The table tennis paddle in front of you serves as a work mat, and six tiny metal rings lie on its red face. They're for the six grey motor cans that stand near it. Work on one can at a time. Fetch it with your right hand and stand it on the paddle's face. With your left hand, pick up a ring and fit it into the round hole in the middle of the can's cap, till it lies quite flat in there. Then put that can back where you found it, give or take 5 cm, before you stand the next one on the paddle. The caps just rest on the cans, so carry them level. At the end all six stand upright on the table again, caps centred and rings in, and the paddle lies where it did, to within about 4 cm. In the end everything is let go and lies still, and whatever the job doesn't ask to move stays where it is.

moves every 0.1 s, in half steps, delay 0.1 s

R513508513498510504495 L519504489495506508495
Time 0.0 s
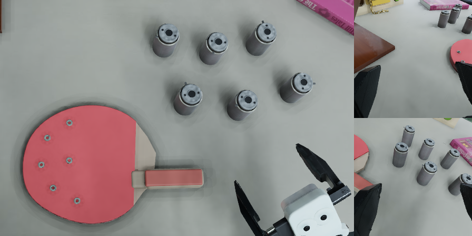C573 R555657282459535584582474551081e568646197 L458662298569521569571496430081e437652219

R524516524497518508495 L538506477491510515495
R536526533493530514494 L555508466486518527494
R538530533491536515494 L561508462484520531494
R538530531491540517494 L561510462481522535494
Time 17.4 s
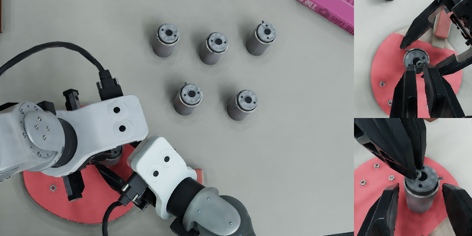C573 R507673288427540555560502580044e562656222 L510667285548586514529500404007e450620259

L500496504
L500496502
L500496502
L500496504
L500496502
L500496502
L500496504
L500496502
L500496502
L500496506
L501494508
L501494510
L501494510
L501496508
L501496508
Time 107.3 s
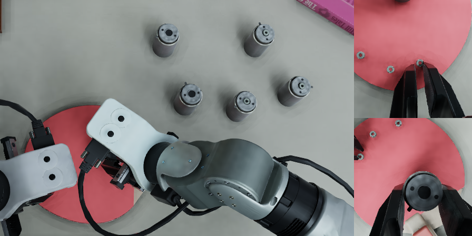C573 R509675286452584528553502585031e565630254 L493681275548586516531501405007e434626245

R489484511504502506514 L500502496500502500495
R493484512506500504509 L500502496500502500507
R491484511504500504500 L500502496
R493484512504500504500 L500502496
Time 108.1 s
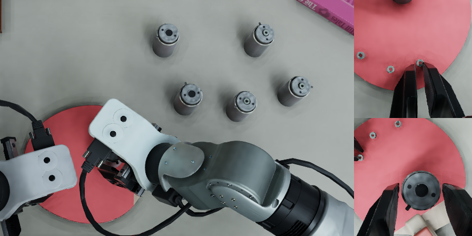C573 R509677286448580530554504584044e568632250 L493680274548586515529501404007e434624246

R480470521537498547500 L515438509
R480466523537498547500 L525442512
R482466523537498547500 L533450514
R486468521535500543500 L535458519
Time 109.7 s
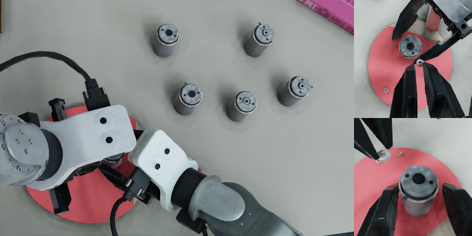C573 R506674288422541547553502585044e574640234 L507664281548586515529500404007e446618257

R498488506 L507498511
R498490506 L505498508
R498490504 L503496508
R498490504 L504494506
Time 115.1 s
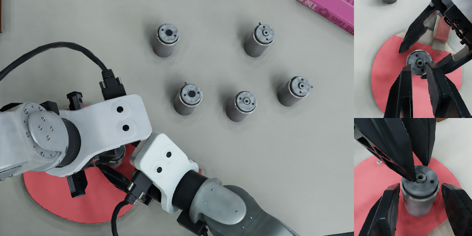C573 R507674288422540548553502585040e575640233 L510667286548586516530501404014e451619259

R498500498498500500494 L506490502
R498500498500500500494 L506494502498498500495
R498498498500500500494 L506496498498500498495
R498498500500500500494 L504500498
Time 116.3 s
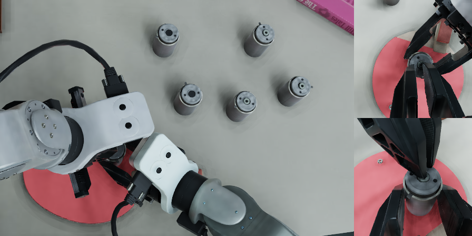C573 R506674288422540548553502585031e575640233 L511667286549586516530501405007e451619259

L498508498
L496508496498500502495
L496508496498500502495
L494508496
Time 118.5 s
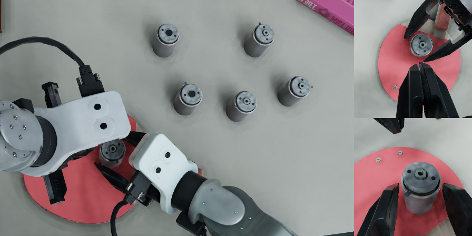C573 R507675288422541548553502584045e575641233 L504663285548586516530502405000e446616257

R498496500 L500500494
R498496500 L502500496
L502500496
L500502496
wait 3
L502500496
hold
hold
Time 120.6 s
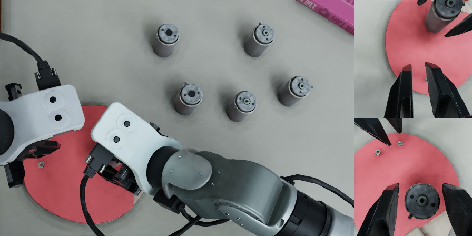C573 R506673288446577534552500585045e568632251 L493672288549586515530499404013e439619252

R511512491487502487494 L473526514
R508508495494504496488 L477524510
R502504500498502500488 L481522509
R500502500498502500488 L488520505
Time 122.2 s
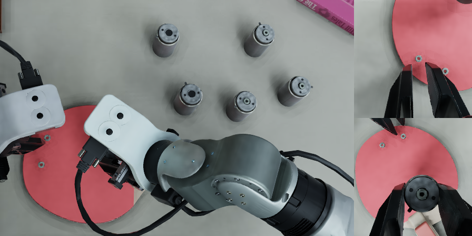C573 R507669286451582529553501585031e565628255 L489679290549586515530500405013e438622251

R500490504
R500498504
R500504504
R500504504
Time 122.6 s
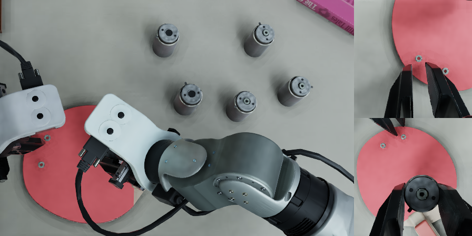C573 R508668286451582529553501585031e565628255 L489679290549586515530500405013e438622251

R500502506
R498500504
R498500504
R498498504
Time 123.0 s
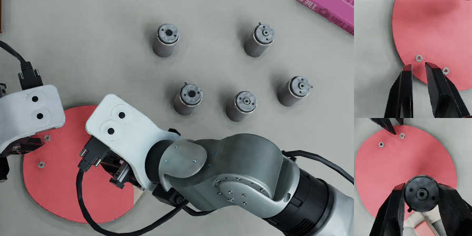C573 R508669286451582529553501585031e565628255 L489679290549586515530500405013e438622251

R498498504
R498498504
R498498504
R500498504
R500498504
R500498504
R500498504
R500498504
R500498504
R502478506500502502507
R502458506
R518444523500510502500
R537448541500520502500
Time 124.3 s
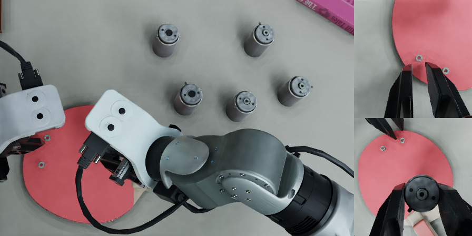C573 R508663287451582530553501585031e566626255 L489679290549586515530500405013e438622251

R554466558498528502500
R556482562498532502500
R544492553500526502500
R550494558502530500500
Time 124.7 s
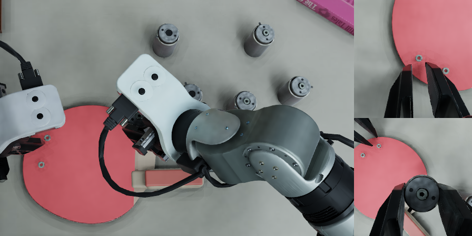C573 R517660296456582536566502575031e567622255 L489679290549586515530500405013e438622251

R554492562502534500500
R544490553504528500500
R546490556504530500500
R550492560504532500500
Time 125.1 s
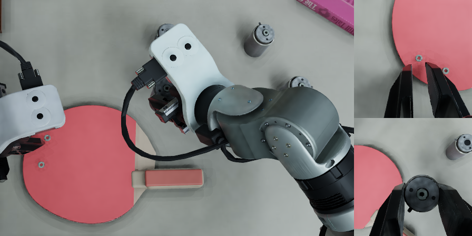C573 R524660304463582543577502564031e567621256 L489679290549586515530500405013e438622251

R557492568504538500500
R557494566502536500500
R554494562502534500500
R554494560502530500500
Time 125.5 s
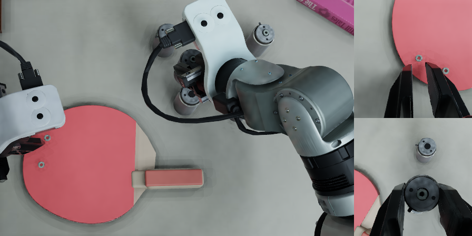C573 R533660315473582550589502546031e565620257 L489679290549586515530500405013e438622251

R552502554502526500500
R548506552502524500500
R541520541502518498500
R534528535502514498500
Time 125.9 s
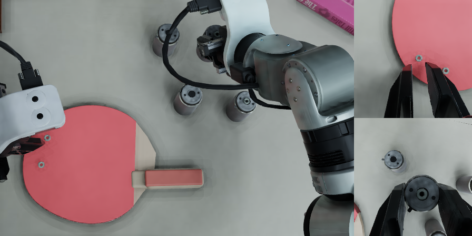C573 R540662323479582552594503534031e562619260 L489679290549586515530500405013e438622251

R524534524502508498500
R517536515
R511536509
R508532507
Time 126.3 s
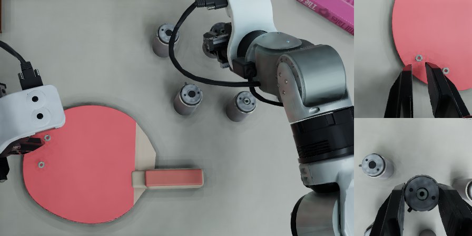C573 R543669325481583553595502531031e560621260 L489679290549586515530500405013e438622251

R504518506
R506514506
R504514504
R504514504
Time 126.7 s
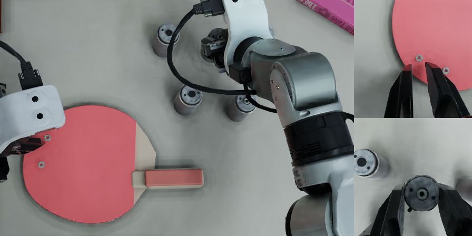C573 R543673325481582553595502531031e559623260 L489679290549586515530500405013e438622251

R504510504
R506510506
R504508504
R504508504
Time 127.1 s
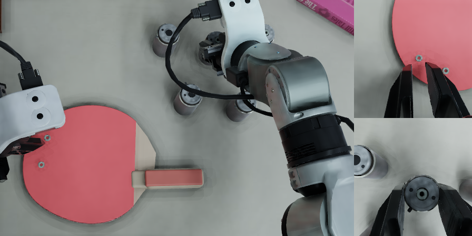C573 R543676325481582553595502531031e559625260 L489679290549586515530500405013e438622251

R504506502
R504506504
R506504504
R506500504
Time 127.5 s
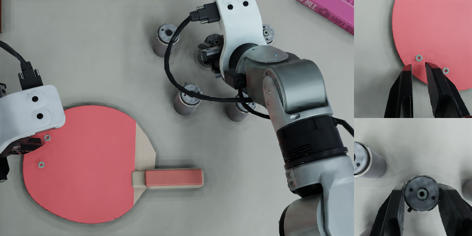C573 R543677325480582553595503531031e559625260 L489679290549586515530500405013e438622251

R506500504
R506500502
R506500502
R504500502502500498516
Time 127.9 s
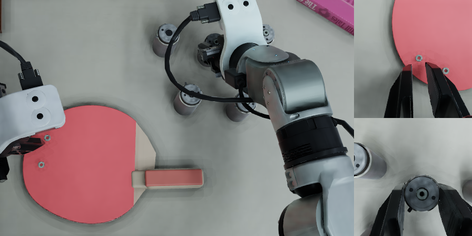C573 R543677325480582553595503531031e559625260 L489679290549586515530500405013e438622251

R504500502502500498516
R504500500500500498510
R504498502
R506498502
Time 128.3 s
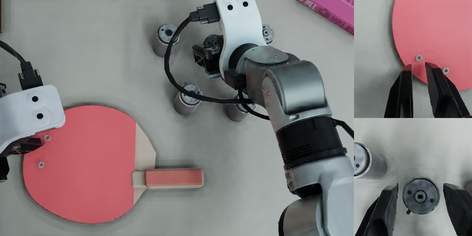C573 R543678325480582554595503531046e559626260 L489679290549586515530500405013e438622251

R506498502
R506496502
R504496502
R504496502
R504496502
R504496502
R504496502
R504496502
R504498502
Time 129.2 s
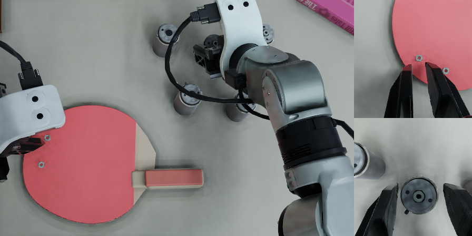C573 R543678326481582554595502531046e559625260 L489679290549586515530500405013e438622251

hold
hold
hold
hold
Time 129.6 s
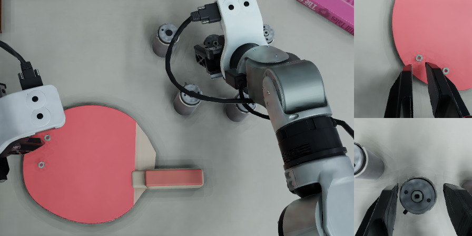C573 R544677326481582554595502531046e560625260 L489679290548586515530500405013e438622251

hold
R503480488
R506464476
R503446462
R503440454500500504500
R500442446510498507500
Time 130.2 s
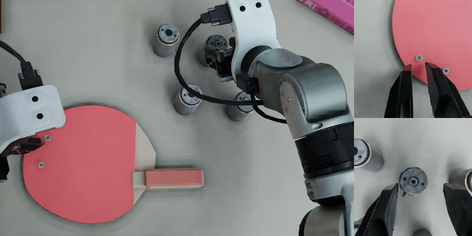C573 R547669321483582555596499530046e566624255 L489679290548586515530500405013e438622251

R492452439517498509500
R476466440527496514500
R466476445533496516500
R465486451537496517500
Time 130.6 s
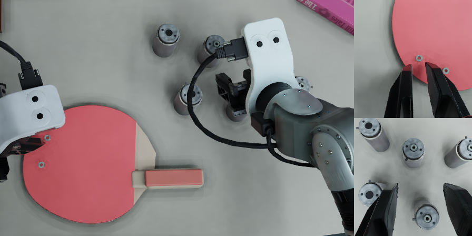C573 R547667309481576562595500530046e575625244 L489679290548586515530500405013e438622251

R467486457539498517500
R470484466539498515500e519530429
R478484468537500511500e513532435
R482486473533500508500
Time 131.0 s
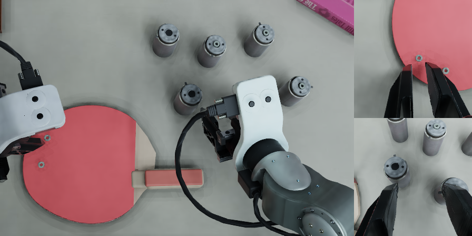C573 R543669300474562574595503531046e580630231 L489679290548586515530500405013e438622251

R486490471530500506500
R486494475528500506500
R488498475522500506500
R491496485516500503500
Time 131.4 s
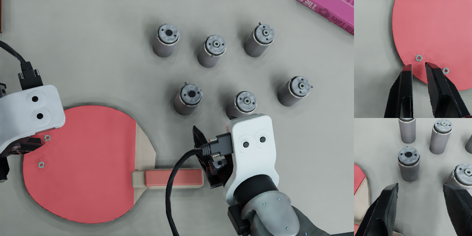C573 R541669296473549583595502530046e581634223 L489679290548586515530500405013e438622251

R489506491510500503500
R488512495508500503500
R492516493
R498514498504500500500
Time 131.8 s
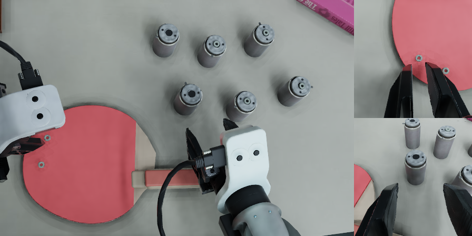C573 R539669296472543586595502530046e580637221 L489679290548586515530500405013e438622251

R498514502
R498512504502500500500
R500510504502500500500
R498512502
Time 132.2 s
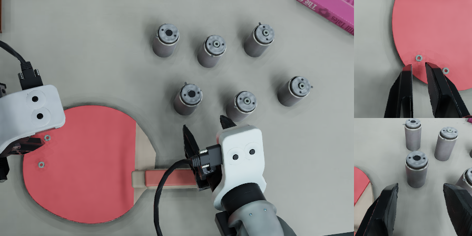C573 R538670297471541587595501531046e578639221 L489679290548586515530500405013e438622251

R500510502502500500500
R500508500
R502506496
R500504496
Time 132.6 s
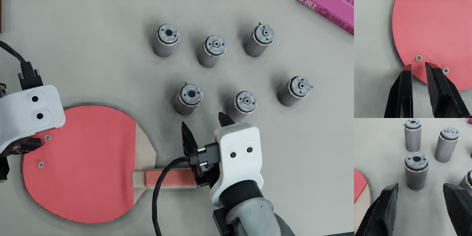C573 R538671298471540587595501531046e578640221 L489679290548586515530500405013e438622251

R500504494
R500504494
R500504494
R500504494
R500504494
R501506492
R501506492
R500504494
R500502494
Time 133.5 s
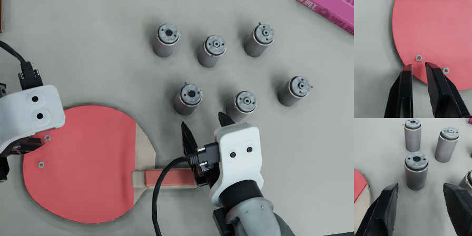C573 R538671298471540587595501531046e577641222 L489679290548586515530500405013e438622251

R500504494
R500504494
R493510508
R489516519
R486524527
R490532527
R490532527
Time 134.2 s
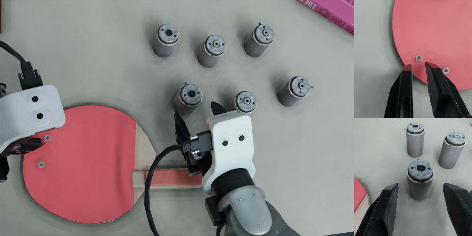C573 R535673304471539587595502531046e575644226 L489679290548586515530500405013e438622251

R494528528
R494524522
R497522518
R497516508498500500494 L504502502
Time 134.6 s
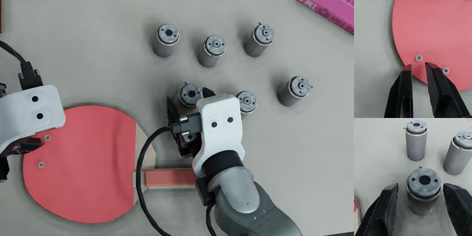C573 R533676309471540587595502531046e572646230 L489679290548586515530500405013e438622251

R500510502498502500494 L508506503
R500504498500500500488 L508508505
R500500498500500500488 L504510504
R500500498500500500488 L502510502
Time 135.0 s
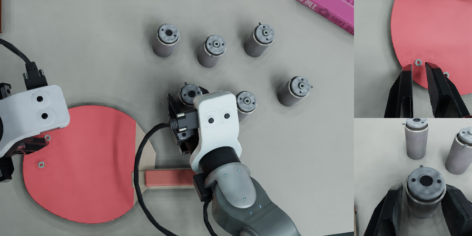C573 R533677309472540587595501530032e571647230 L490680291549586515530500404013e439623251

R500500498500500500488 L500508502
R500500496500500500488 L500506502
R500500496500500500494 L500504502
R500488498500500500494 L500504500
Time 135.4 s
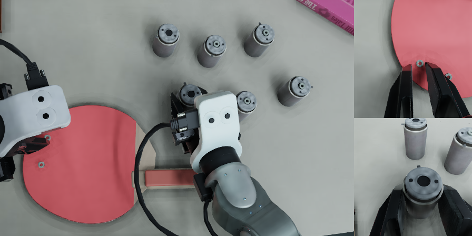C573 R534677309472540587595501530031e571647230 L490681291549586515530500405013e439623251

R500476498500500500494
R498464498500500502504
R498456500
R498460500
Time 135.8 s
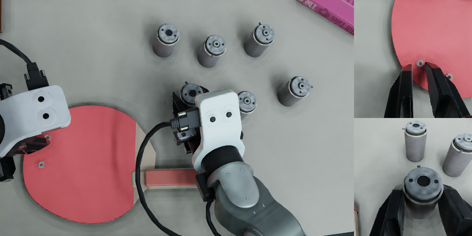C573 R534674309472541587595500531031e572645231 L490681291549586515530500405013e439623251

R498466500
R498470500 L500504500
R498478500
R498482500
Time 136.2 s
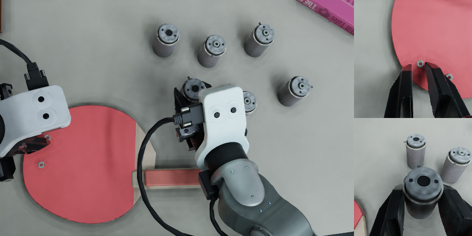C573 R533670309471541587595501531031e573644231 L490681291549586515530500404013e439623251

R500482500
R500488500
R500494500
R500500500
